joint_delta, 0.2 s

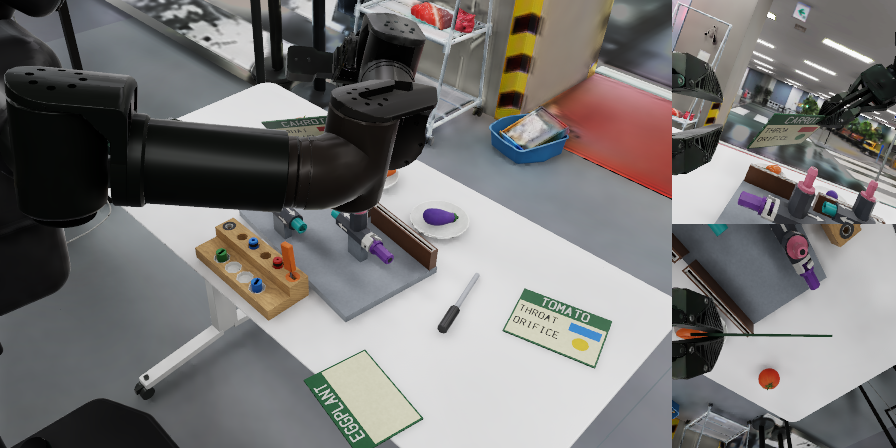R joints -84 -36 87 -80 -3 -10 51, 572 -7 234, 20 57 -79, 58 58 57, 3. L joints 31 49 -34 -140 -44 37 28, 368 166 206, 98 -18 -3, -10 -37 -92, 25. Camera -183 -805 890, 53 56 -64, 73 -69 1

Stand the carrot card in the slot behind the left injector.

R506517490527445559532497 L500500500500500500500501
